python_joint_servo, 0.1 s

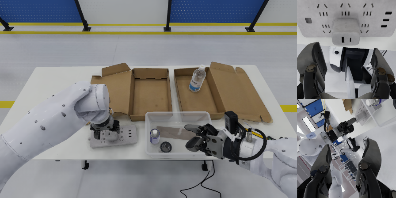R joints -74 -43 70 -126 68 49 -1, 397 -93 247, 50 71 -50, -55 -18 -81, 52. L joints 19 -55 -18 -77 16 46 -83, 460 203 102, -2 -1 -100, 15 -99 1, 75. Camera 222 28 701, 57 2 -82, 1 -100 -1
right.servo_j([-1.291, -0.745, 1.225, -2.200, 1.187, 0.855, -0.020])
right.gripper.move(0.052)
left.servo_j([0.328, -0.967, -0.308, -1.337, 0.287, 0.801, -1.448])
left.gripper.move(0.075)

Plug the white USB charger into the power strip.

right.gripper.move(0.053)
left.servo_j([0.244, -0.935, -0.252, -1.380, 0.245, 0.826, -1.468])
left.gripper.move(0.076)
